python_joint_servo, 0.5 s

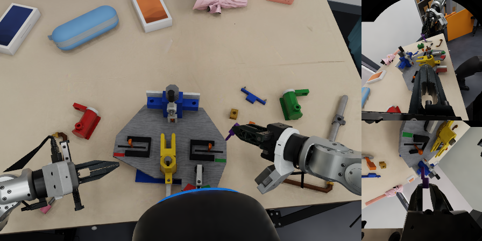R joints -76 -109 80 -36 -46 -15 -2, 273 -118 183, 63 62 -47, -31 75 58, 14. L joints -88 91 -129 -1 -67 -67 -40, 230 125 175, 22 -96 -19, -91 -14 -38, 0. Camera 37 23 696, 46 -5 -89, -11 -99 0
right.servo_j([-1.333, -1.902, 1.389, -0.635, -0.807, -0.266, -0.031])
right.gripper.move(0.014)
left.servo_j([-1.544, 1.597, -2.255, -0.012, -1.171, -1.165, -0.706])
left.gripper.move(0.000)

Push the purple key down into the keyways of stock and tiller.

right.servo_j([-1.426, -1.665, 1.310, -0.752, -1.067, -0.272, 0.139])
right.gripper.move(0.000)
